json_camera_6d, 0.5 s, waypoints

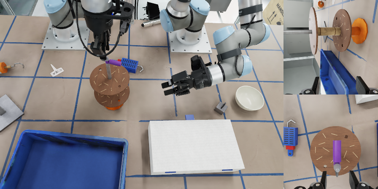R -124 -142 617, -6 50 86, -16 85 -50, 40. L 93 -21 738, -95 28 15, 27 45 85, 60. Camera 813, 6 -50 -86
{"right": {"position": [-0.124, -0.142, 0.617], "rotation": [0.985, 0.167, -0.029, -0.159, 0.850, -0.502], "gripper": 0.040}, "left": {"position": [0.093, -0.021, 0.738], "rotation": [-0.169, -0.847, 0.504, 0.265, 0.454, 0.851], "gripper": 0.060}}

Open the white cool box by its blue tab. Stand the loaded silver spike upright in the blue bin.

{"right": {"position": [-0.124, -0.142, 0.617], "rotation": [0.985, 0.168, -0.028, -0.159, 0.850, -0.502], "gripper": 0.040}, "left": {"position": [0.138, 0.008, 0.764], "rotation": [-0.040, -0.606, 0.794, 0.764, 0.493, 0.415], "gripper": 0.060}}
